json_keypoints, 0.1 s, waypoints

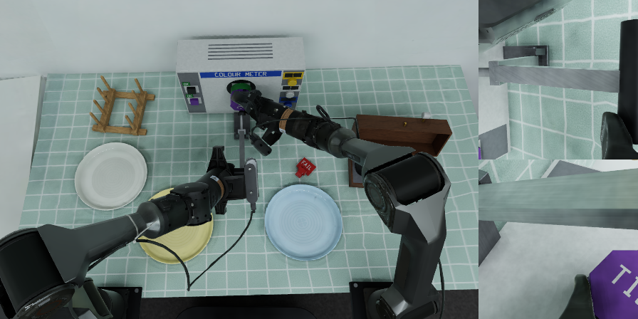R 456 4 120, 56 76 -33, -1 41 91, 50. L 283 33 103, 55 -23 -80, -82 0 -57, 18. Camera 3 -5 858, 38 2 -92, 0 -100 -2
{"right": {"points": [389.1, -86.5, 160.5, 456.7, -9.8, 88.7, 456.1, 18.7, 152.3]}, "left": {"points": [216.6, 60.5, 198.8, 267.6, 32.8, 92.1, 298.7, 32.9, 113.7]}}

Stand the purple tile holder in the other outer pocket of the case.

{"right": {"points": [384.5, -85.9, 163.6, 451.4, -0.5, 110.3, 451.2, 11.1, 136.1]}, "left": {"points": [205.5, 58.6, 150.9, 254.8, 30.1, 44.8, 272.2, 30.2, 54.7]}}
